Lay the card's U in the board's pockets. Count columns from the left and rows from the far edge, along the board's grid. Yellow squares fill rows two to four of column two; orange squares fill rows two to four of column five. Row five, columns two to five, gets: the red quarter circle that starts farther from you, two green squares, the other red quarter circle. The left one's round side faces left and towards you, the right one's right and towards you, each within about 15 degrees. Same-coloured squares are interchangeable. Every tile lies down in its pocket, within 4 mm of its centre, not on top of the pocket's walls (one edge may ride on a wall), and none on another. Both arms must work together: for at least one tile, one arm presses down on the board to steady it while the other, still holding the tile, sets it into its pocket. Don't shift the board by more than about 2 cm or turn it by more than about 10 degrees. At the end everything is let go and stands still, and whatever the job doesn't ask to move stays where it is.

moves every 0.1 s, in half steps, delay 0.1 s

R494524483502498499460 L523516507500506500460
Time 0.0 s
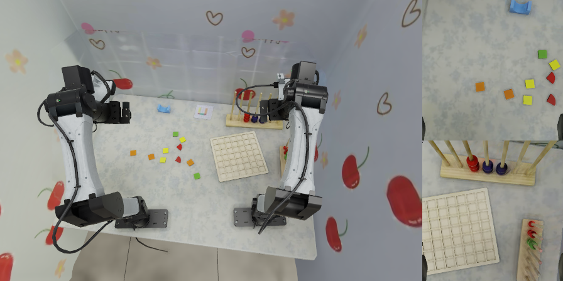C560 R557653364499588548600500504098 L420650360497586551600502503098

R489548468504496499460 L549532515498514501460
R489540468506496498460 L546530512498512501461
R487538466508494499521 L547530510500510500480
R487548468510494499532 L551532513503508501490
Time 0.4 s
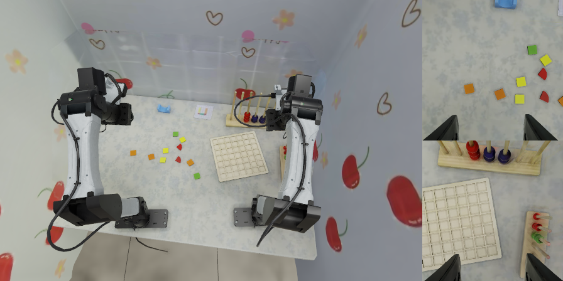C560 R556661359498588547600500504054 L427656363502587549600501495044

R483564461506492500520 L562540515503510501500
R484542471506492500500 L543528509
R486542475506492500500 L538530506503504501500
R485552480509492501500 L544536511503506501500
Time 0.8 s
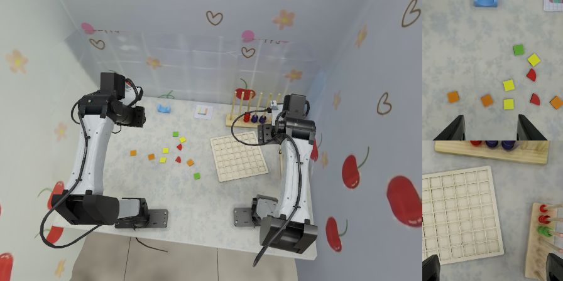C560 R555671353499587549600499505080 L436663366506588548599500488039

R482568472507492502500 L555546514501510502500
R485548480507492502500 L539534508
R486548483507492502500 L535540510501506502500
R487556487509492501500 L539550515501506502500
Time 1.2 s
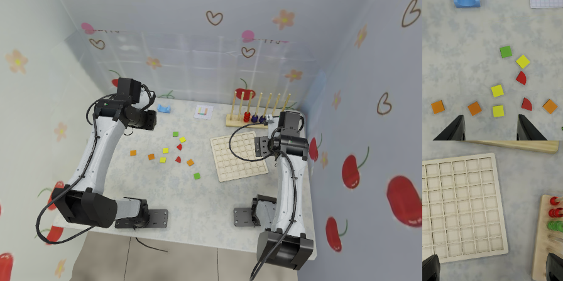C560 R554681348498586551600498507080 L444670368508587548598500482039

R485572480506490500500 L549564514499510503500
R487550485506492500500 L532548508496506501500
R489550491507492502500 L530554507496508501500
R490558495509492501500 L532558513499508503500
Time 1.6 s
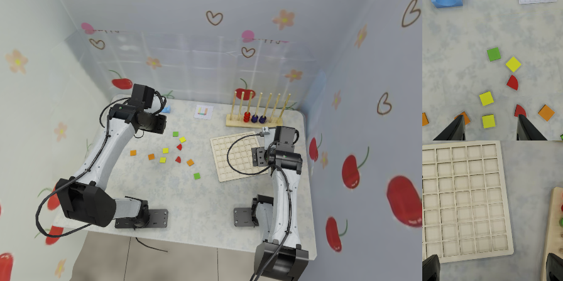C560 R552692345497585553600497510080 L451678370511587547597500477039

R487574487507490502500 L542574512497512503500
R489552491505492503500 L530558507495508504500
R492552494507492502500 L525560505497508503500
R494558500509492501500 L524564509501510502500
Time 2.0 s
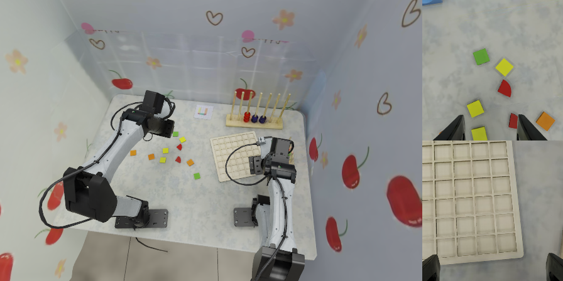C560 R551704343495584555599497513080 L457689372513588546596500471039

R494576494507492502500 L527580506497514503500
R492552496504494501500 L521564499495512504500
R493542498505492503500 L518564498495514504500
R496532506509492501500 L518562503499514503500
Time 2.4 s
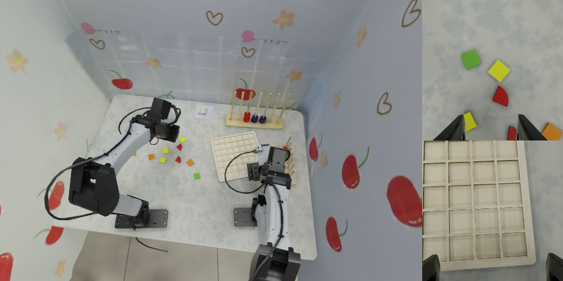C560 R551715342494583556599497515080 L460699373515588545594501467039

R494538502507492502500 L517570501497516503500
R494532502507492502500 L517566494495516504500
R495518504507494502500 L515542495496514501500
R495504504504496501500 L513534496498514501500
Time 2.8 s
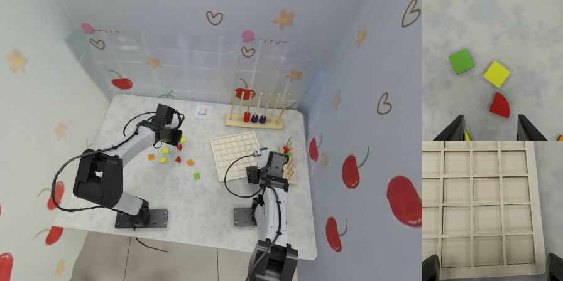C560 R551722342493582557599496517080 L461710374515589543593502463039

R496496506504496501500 L512530498500514500500
R496494508504498501500 L510532497498512501500
R496494508504498501500 L509530495498512501500
R498494507 L508524498498512501500
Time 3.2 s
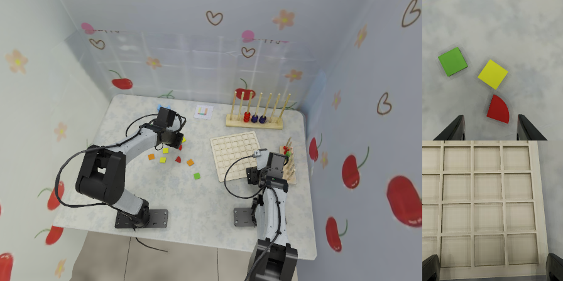C560 R551723341493581558598496517080 L462714374516589543591502459039

R497496505 L508522498497510499500
R497496503 L508522498497510499500
R497498503 L508522498499510498500
L505518496500510500500
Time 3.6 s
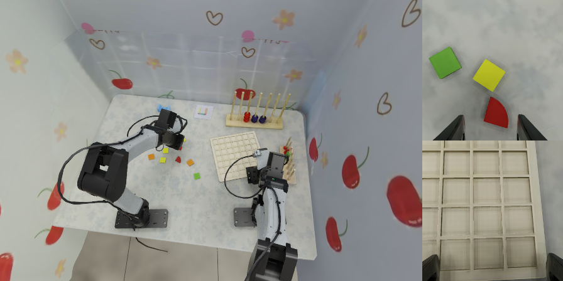C560 R551722342493581558598496517080 L463717374518589542590502457039

L505512496498508501500
L506508498498506501500
L506506500
L504504501
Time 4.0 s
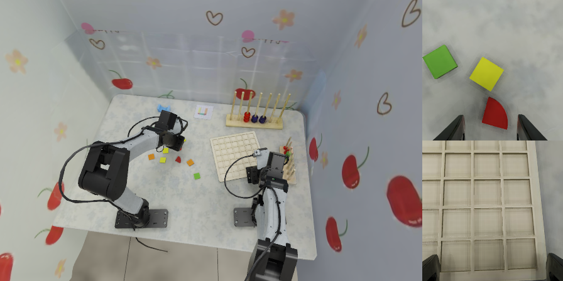C560 R550722342493581559598496518080 L463719374518589541589503455039

L504502501
L504500501
hold
hold
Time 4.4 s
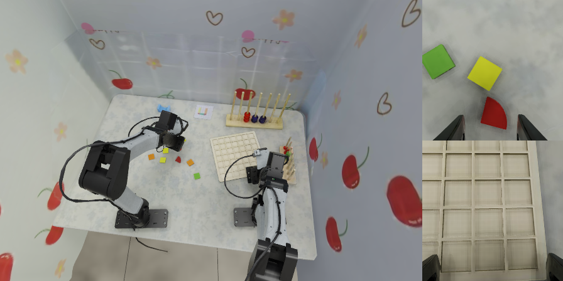C560 R550722342492580559598496518080 L463719373519590540589502454039

hold
hold
R498512492492500502500 L499516498496500501500
R496522489487500504500 L499532496492500502500
R496528487483500506500 L498540492489500504500
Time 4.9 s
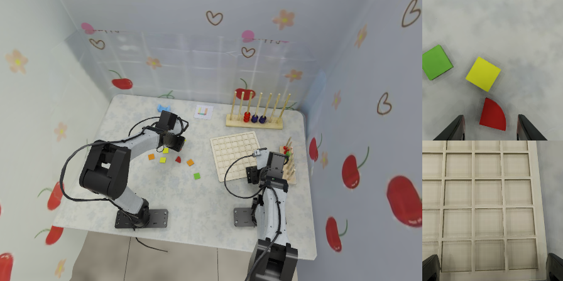C560 R550723342492581558598497518080 L463720373519590539588502453039

R496522489487500504500 L498528492490500503500
R496518489489500504500 L498522492492500502500
R497516490490500503500 L498518494494500502500
R498518488489500504500 L498518494494500502500
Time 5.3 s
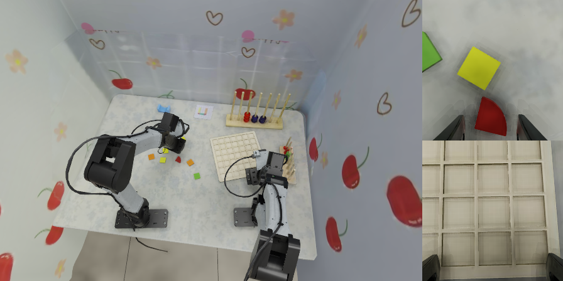C560 R550726340490585552598500518080 L463725372517592534588501453039

R499514490490500503500 L499514496
R499514490490500503500 L499508498
R498516488490500501500 L499504498
R497520484486500502500 L497502497
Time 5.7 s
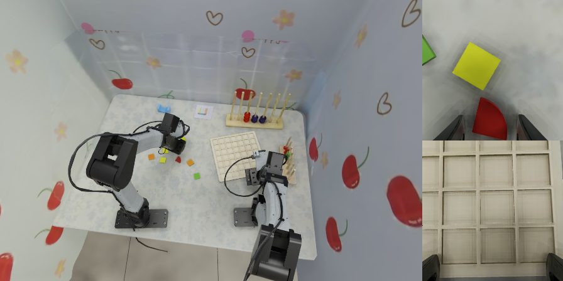C560 R549727340489586550598502518080 L463727372517593533588501453039

R498522480484500503500 L497502497
R498522480484500503500 L499504496
R497522478484500503500 L499502496
R497522478485502505500 L499502496
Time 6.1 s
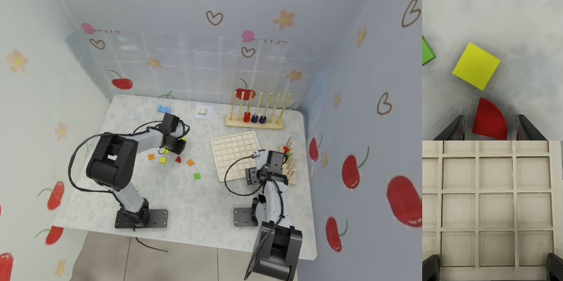C560 R549727340489586549598501520080 L463727372517593533588501453039

R497522478487502504500 L499502496
R496522476487502504500 L499502496
R494522477487502504500
R494522477487502504500
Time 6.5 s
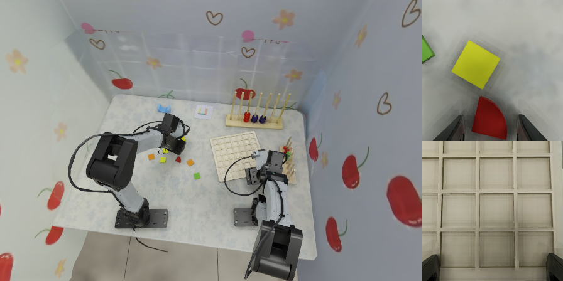C560 R549727341489586549598501520080 L463728372517593533588501453039

R495520478487502504500
R497520478487504504500
R497520478487504504500
R497520478487504504500
R497520478489504504500
R498520480489504504500
R498520480489504504500
R497520478487504504500 L500500500498498501480
R496520476487504504500 L500500500498498501480
R497520478487504504500 L498500501500498500490
R498520480489504504500 L499500503500498500495
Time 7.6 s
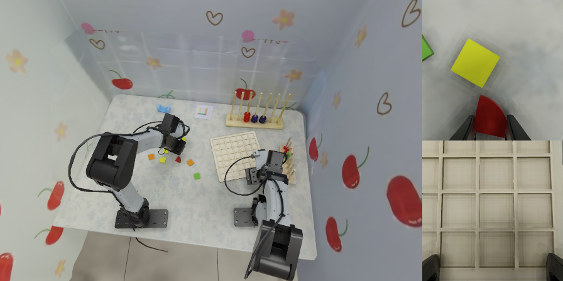C560 R549727341489587549598501520080 L463728371517593532588501453023

R498520480489504504500 L500500500500500500495
R497520478487504504500
R496520476487504504500 L502478508508500498506
R497520478487504504500 L505454515515500495500
R498520480489504504500 L505444515513514496500
R498520480489504504500 L506438513510530499500
R497520478487504504500 L514434512507546502500
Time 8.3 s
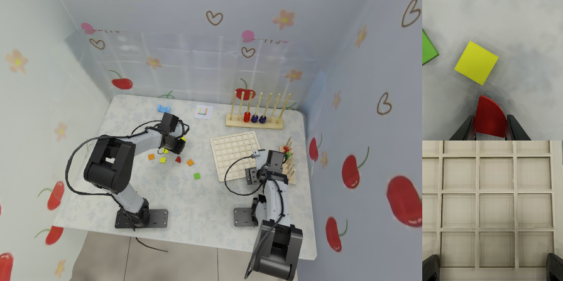C560 R549727341489587549598501520080 L463725371518593532587501451023

R497520478487504504500 L523420524511554501500
R497520478487504504500 L532414527514558498500
R497520478489504504500 L535414524516558497500
R498520480489504504500 L542420518516558499500
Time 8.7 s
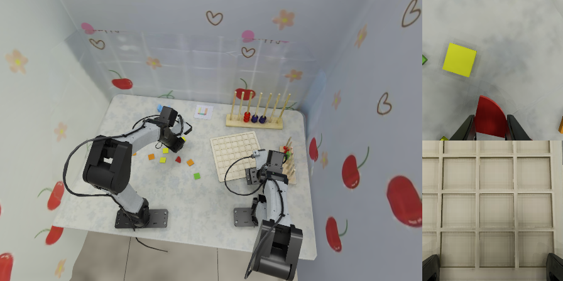C560 R549727341489587549598501520080 L464719369521595523573500432023

R498520480489504504500 L547424516516560499500
R497520478487504504500 L552432512516560499500
R496520476487504504500 L562440509514562498500
R497520478487504504500 L564454504513562500500
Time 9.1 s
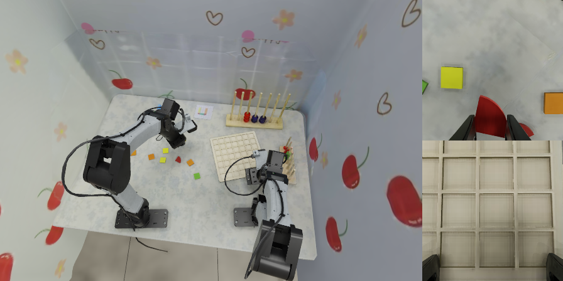C560 R549727341489587549598501520080 L469710369525595518553502415023

R498520480489504504500 L566466502511560501500
R498520480489504504500 L565478498509560501500
R497520478487504504500 L565482498509558501500
R496520476487504504500 L565484498509558501500
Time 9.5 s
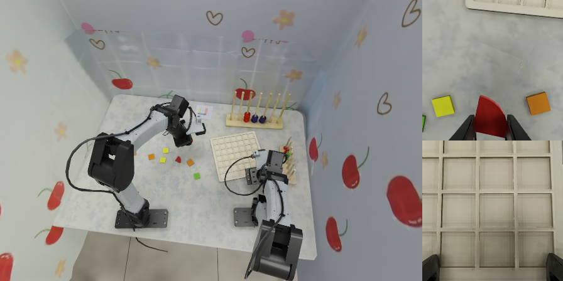C560 R549727341489587549598501520080 L477707367527595512527504404024

R497520478487504504500 L566484497509558501500
R498520480489504504500 L565484498508560499500
R498520480489504504500 L565484498510560499500
R497520478487504504500 L564484496510558499500
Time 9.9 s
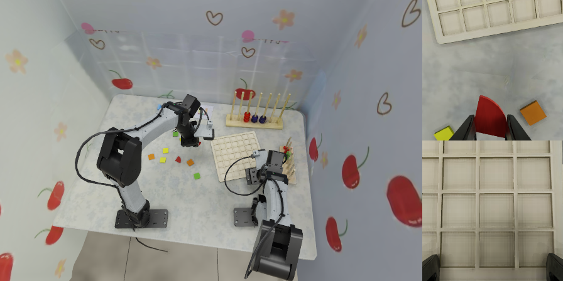C560 R549727341489587549598501520080 L486707365526596505500505400024

R497520478487504504500 L565484493510558499500
R497520478487504504500 L565484493510558499500
R497520478489504504500 L566486495510558499500
R497520478489504504500 L563488494510558499500
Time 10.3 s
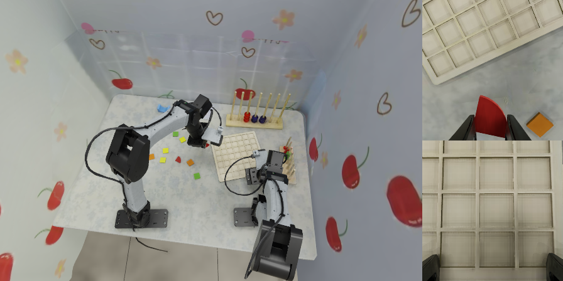C560 R549727341489587549598501520080 L494707363525597500473507404024

R498520480489504504500 L563488494510558499500
R498520480489504504500 L561488495512558498500
R497520478487504504500 L564488496512558498500
R496520476487504504500 L561490495512558498500
